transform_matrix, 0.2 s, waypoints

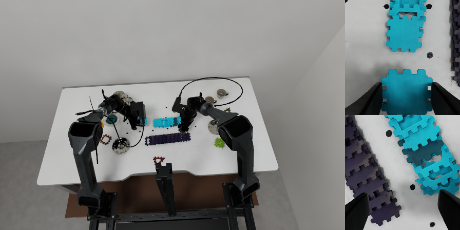R 359 -87 67, 8 26 -96, 92 -39 -3, 72. L 402 130 60, 3 -45 -89, -100 -7 0, 52. Camera -161 -19 1024, 52 -1 -86, -7 -100 -2
right matrix: 0.386 0.919 0.081 0.359 0.881 -0.393 0.262 -0.087 0.273 -0.030 -0.962 0.067; gripper: 0.072
left matrix: 0.064 -0.997 0.031 0.402 -0.890 -0.071 -0.451 0.130 0.452 0.001 -0.892 0.060; gripper: 0.052

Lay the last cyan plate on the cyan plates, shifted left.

right matrix: 0.714 0.674 0.187 0.338 0.646 -0.738 0.195 -0.168 0.270 -0.019 -0.963 0.072
left matrix: 0.009 -1.000 0.014 0.401 -0.889 -0.014 -0.457 0.117 0.458 -0.008 -0.889 0.060; gripper: 0.041
